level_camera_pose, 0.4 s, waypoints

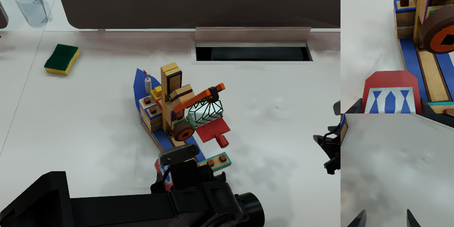R 308 530 317, -38 65 66, 86 -1 50, 39. L 3 613 277, -34 52 78, 92 4 38, 53. Camera 719, 0 82 57, 100 0 0
R577632329462565566586499550039 L501653319466552578592504538053

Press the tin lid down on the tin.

R577632329461564566586500550040 L501654319465552578592504538013
